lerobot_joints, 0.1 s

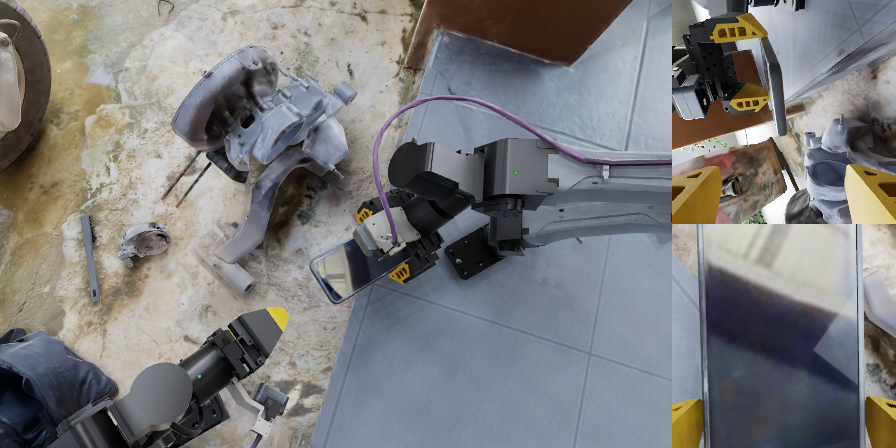R joints 54 49 36 -43 -25 -31, 76 -116 315, -4 66 -75, 100 5 -1, 78. L joints -80 36 30 -20 0 96, 50 73 376, 17 -88 -44, 2 45 -89, 59. Camera 1 2 976, 21 -11 -97, -48 -88 0
{"right_j1.pos": 53.8, "right_j2.pos": 49.3, "right_j3.pos": 36.4, "right_j4.pos": -42.9, "right_j5.pos": -25.1, "right_j6.pos": -30.7, "right_grip.pos": 84, "left_j1.pos": -79.6, "left_j2.pos": 35.9, "left_j3.pos": 29.9, "left_j4.pos": -19.8, "left_j5.pos": 0.0, "left_j6.pos": 95.7, "left_grip.pos": 64}

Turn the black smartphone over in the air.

{"right_j1.pos": 56.8, "right_j2.pos": 49.9, "right_j3.pos": 36.3, "right_j4.pos": -35.0, "right_j5.pos": -24.7, "right_j6.pos": -30.4, "right_grip.pos": 40, "left_j1.pos": -80.1, "left_j2.pos": 35.0, "left_j3.pos": 29.2, "left_j4.pos": -18.2, "left_j5.pos": -0.4, "left_j6.pos": 95.4, "left_grip.pos": 65}
